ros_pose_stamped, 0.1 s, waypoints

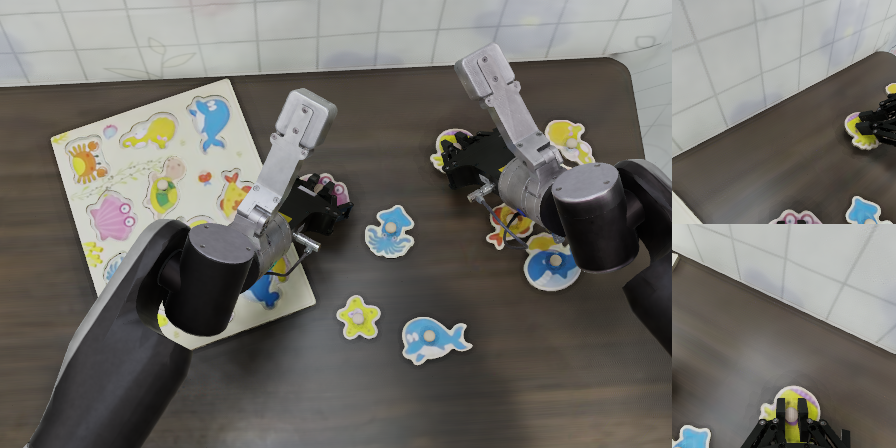R 563 -147 44, 63 31 -71, 45 -89 1, 11. L 524 13 46, 58 -41 -70, -57 -82 1, 11. Camera 163 23 978, 32 -3 -95, -8 -100 0
right_pose: {position: {x: 0.5629, y: -0.1471, z: 0.0438}, orientation: {x: -0.900, y: -0.215, z: -0.369, w: 0.084}}
right_gripper: {position: 0.0112}
left_pose: {position: {x: 0.5240, y: 0.0125, z: 0.0461}, orientation: {x: 0.882, y: -0.272, z: 0.367, w: 0.120}}
left_gripper: {position: 0.0112}

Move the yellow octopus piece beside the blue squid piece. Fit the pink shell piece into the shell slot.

right_pose: {position: {x: 0.5678, y: -0.1033, z: 0.0485}, orientation: {x: -0.916, y: -0.127, z: -0.377, w: 0.050}}
right_gripper: {position: 0.0005}
left_pose: {position: {x: 0.5272, y: 0.1184, z: 0.0496}, orientation: {x: 0.838, y: -0.387, z: 0.349, w: 0.164}}
left_gripper: {position: 0.0010}
